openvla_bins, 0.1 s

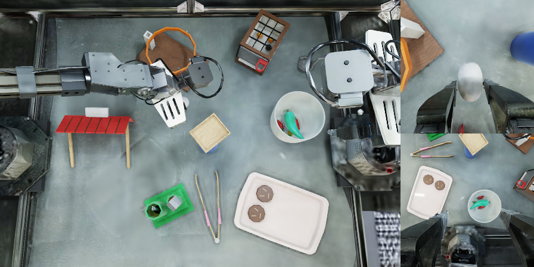R 207 -40 497, -37 21 90, -5 -98 21, 65. L -60 -76 799, 25 11 96, 36 91 -20, 35. Camera 845, 2 -21 -98

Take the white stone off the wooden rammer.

128 128 128 128 128 128 253 127 129 136 128 128 129 96
